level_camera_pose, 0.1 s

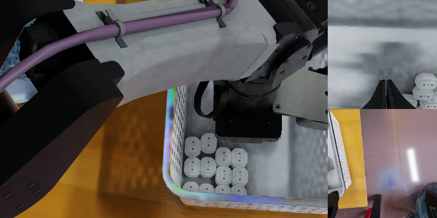R 324 470 162, 12 89 43, 96 0 -26, 90. L 87 741 261, 3 100 3, -4 3 -100, 1. Camera 770, 0 94 34, 100 0 0
R581617290512589543596500474090 L522685315503600503496503400001

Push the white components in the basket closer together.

L518688317493600501494501400000
